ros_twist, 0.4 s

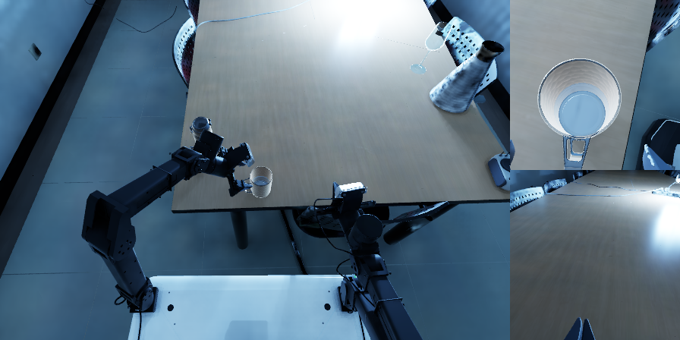R 288 -266 178, 98 16 -12, 16 -99 0, 0. L 354 7 137, 18 -68 -71, -96 -27 2, 85. Camera -84 -24 891, 52 0 -86, 0 -100 0

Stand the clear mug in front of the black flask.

right_twist: {linear: {x: 0.001, y: -0.001, z: -0.001}, angular: {x: 0.01, y: 0.01, z: 0.01}}
right_gripper: {position: 0.000}
left_twist: {linear: {x: 0.003, y: 0.001, z: 0.001}, angular: {x: 0.00, y: -0.02, z: -0.01}}
left_gripper: {position: 0.085}
